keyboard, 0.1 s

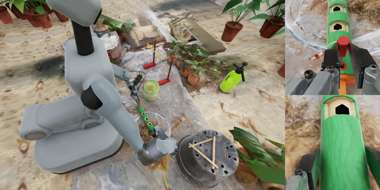R 91 1121 436, -34 68 64, 88 0 48, 52. L -36 1047 676, 41 49 -77, -88 0 -47, 14. Camera 1149, 0 80 60, 100 0 0

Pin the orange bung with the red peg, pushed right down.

R> x41 L> d1 x14
